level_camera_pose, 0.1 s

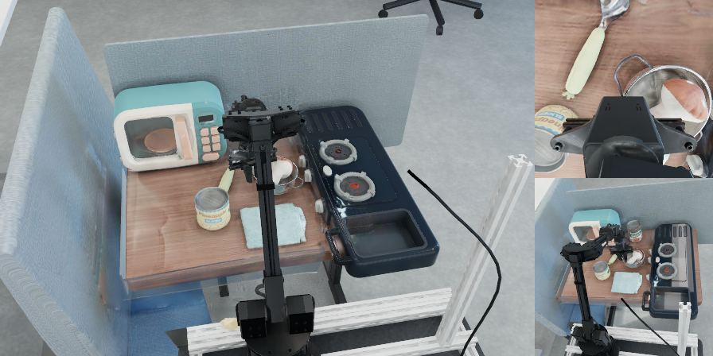R -29 713 790, 1 100 -3, 95 0 30, 9. Camera 763, 0 67 74, 100 0 0
R493678448501600497595500530009

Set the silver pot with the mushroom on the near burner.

R503670444501600499592499540000
